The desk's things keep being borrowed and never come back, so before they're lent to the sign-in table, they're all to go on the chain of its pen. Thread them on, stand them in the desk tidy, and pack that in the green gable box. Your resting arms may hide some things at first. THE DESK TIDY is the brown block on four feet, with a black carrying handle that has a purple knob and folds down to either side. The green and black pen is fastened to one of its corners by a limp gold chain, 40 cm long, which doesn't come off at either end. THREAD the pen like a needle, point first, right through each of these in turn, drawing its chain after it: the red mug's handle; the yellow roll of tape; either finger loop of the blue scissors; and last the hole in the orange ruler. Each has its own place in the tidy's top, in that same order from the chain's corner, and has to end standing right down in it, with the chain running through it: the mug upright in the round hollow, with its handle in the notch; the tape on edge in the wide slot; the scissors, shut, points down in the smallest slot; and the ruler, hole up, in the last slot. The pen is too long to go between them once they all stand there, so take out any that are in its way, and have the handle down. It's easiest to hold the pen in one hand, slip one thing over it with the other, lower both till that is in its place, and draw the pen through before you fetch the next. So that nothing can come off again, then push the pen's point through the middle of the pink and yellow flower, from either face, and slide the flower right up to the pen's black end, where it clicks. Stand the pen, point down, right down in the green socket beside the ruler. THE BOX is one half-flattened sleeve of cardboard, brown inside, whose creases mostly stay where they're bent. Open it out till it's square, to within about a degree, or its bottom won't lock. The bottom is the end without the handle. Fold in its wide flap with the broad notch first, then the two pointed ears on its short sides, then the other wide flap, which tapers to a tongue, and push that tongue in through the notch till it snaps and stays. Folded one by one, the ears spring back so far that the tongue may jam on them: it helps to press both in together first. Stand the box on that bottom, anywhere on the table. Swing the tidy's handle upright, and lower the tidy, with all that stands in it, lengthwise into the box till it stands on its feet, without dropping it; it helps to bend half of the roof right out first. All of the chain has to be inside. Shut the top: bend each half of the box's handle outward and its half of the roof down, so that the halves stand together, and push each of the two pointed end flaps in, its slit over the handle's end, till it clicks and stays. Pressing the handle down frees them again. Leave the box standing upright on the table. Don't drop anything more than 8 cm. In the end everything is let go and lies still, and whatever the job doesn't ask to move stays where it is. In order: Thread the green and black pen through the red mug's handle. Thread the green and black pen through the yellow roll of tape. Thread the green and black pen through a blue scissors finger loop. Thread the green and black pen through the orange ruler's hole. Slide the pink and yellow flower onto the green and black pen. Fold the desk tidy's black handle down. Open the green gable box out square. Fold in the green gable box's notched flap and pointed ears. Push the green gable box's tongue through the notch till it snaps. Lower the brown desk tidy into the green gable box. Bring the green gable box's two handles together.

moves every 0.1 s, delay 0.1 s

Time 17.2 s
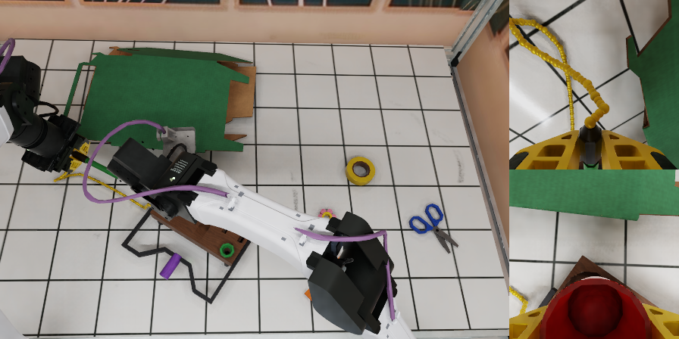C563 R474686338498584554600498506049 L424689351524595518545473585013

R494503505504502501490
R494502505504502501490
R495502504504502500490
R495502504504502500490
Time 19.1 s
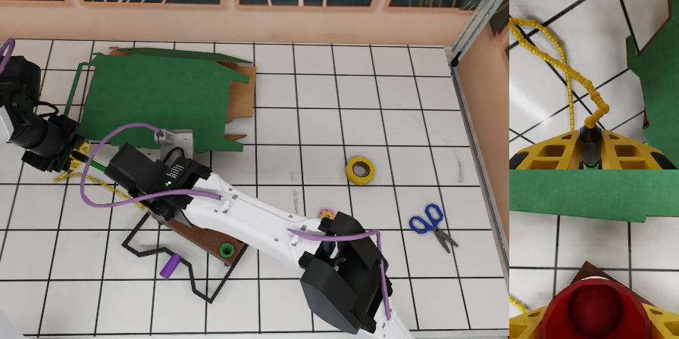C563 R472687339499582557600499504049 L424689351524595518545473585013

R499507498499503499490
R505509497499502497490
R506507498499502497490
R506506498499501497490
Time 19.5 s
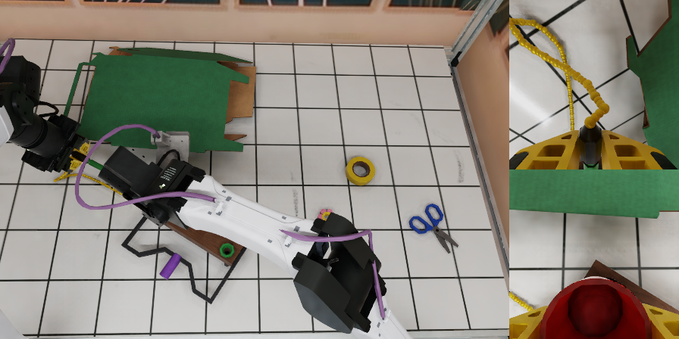C563 R470688339499582557600500502049 L424689351524595518545473585013

R506506498499501497490
R506505498499500497490
R506505498499500497490
R506506498498500497490
R506506498498500497490
R505505498498500497490
R505505498499500497490
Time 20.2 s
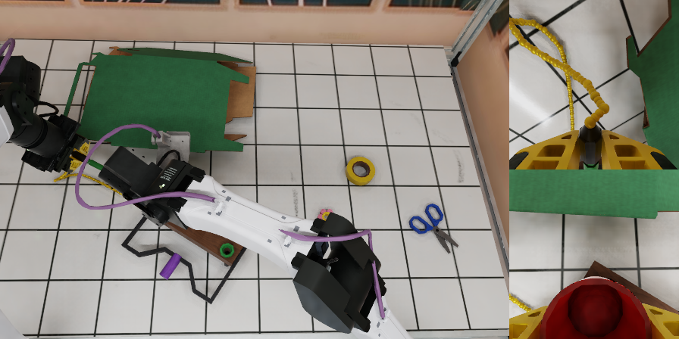C563 R470689339499582557600500501049 L424689351524595518545473585013

R505504498
R503503499
R503503499
R503502499
R502502499
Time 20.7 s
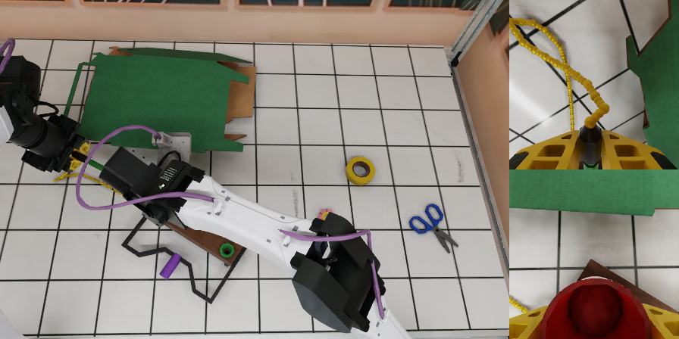C563 R471689339501582557600499501049 L424689351524595518545473585013

hold
hold
hold
R500501500500499500490
R501502500500498500490
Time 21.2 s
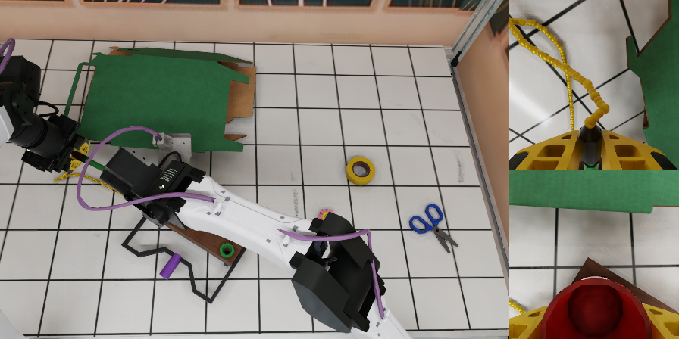C563 R472690339501582557600498501049 L424689351524595518545473585013

R500503500500497501490
R498500502501496502490
R497500502500495502490
R498501502500495502490
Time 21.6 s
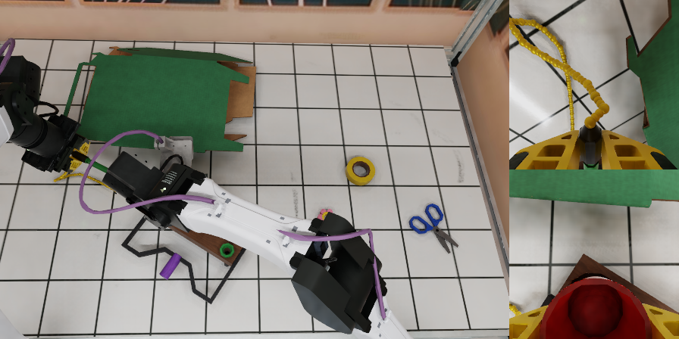C563 R472691338502582557600496502049 L424689351524595518545473585013

R497504502500496502490
R497508501499497502490
R497510501499497502490
R498510501499498502490
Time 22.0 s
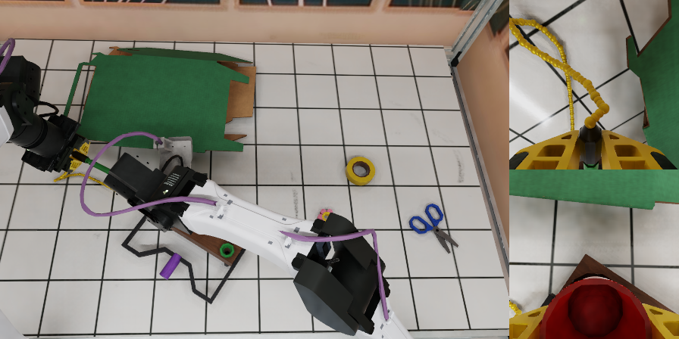C563 R472691338500582558600496504049 L424689351524595518545473585013

R498508500498498502490
R497504500498498502490
R497504500498498502490
R497504500498498502490
R497504500498498502490
R497504500498498502490
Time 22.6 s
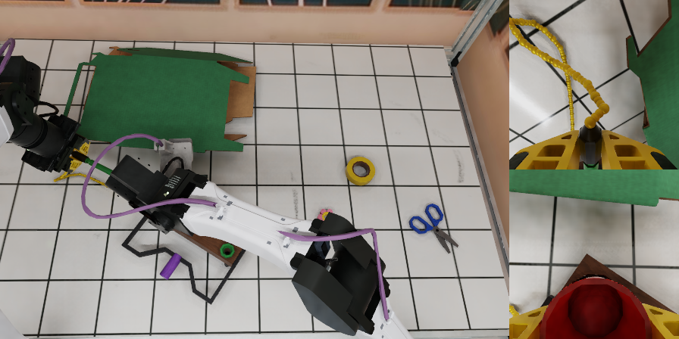C563 R472693338500582558600496504049 L424689351524595518545473585013

R497504499498498502490
R497504499498498502490
R497504499498498502490
R497504499498499502490
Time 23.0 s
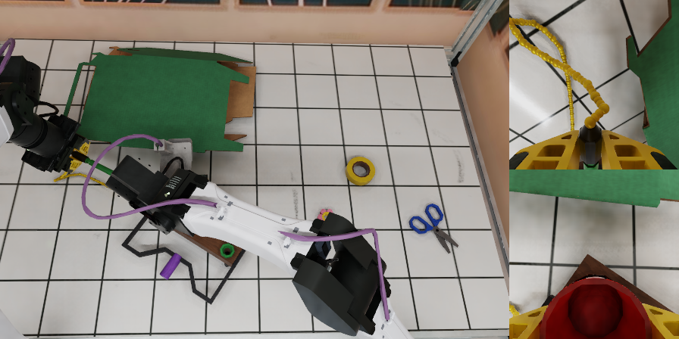C563 R472693338500581558600497505049 L424689351524595518545473585013

R497504499498499502490
R497504499498499502490
R498505499498499502490
R499507499498499502490
R499509499497499501490
